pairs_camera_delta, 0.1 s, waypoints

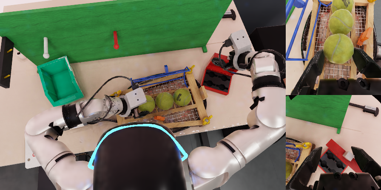R 299 -143 657, -24 -31 92, 92 -38 12, 75. L 6 34 648, 70 -4 72, 34 89 -29, 58. Camera 692, 0 -31 -95

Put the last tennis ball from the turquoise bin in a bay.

R: position x=-6 y=+8 z=-7 rotation rx=+0.0 ry=-0.8 rz=+0.7 grip=+1 | L: position x=+1 y=+4 z=+2 rotation rx=-0.7 ry=-0.3 rz=+0.0 grip=+18
